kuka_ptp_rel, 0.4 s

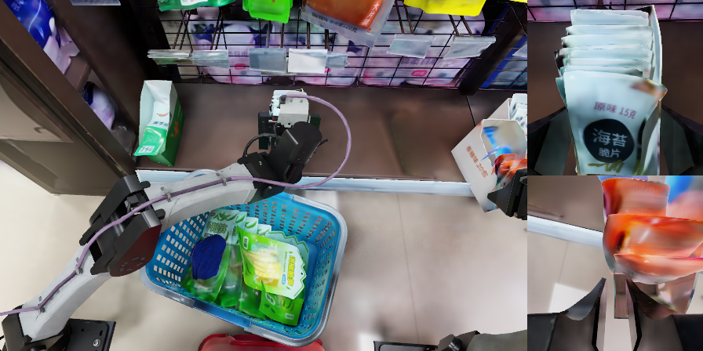R joints -42 102 58 -15 -42 -42, 349 -552 61, 73 24 -64, 26 -96 -7, 20. L joints -53 151 122 4 -51 -19, 493 -77 85, 97 1 -26, 0 -100 -1, 81. Camera 37 -68 710, 46 6 -89, 7 -100 -3

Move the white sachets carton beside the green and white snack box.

R: PTP_REL {A1 -0.02, A2 0.27, A3 0.03, A4 0.17, A5 0.00, A6 -0.02}
R: GRIP(0.0)
L: PTP_REL {A1 0.02, A2 -0.39, A3 -1.07, A4 1.18, A5 0.26, A6 0.57}
L: GRIP(67.7)
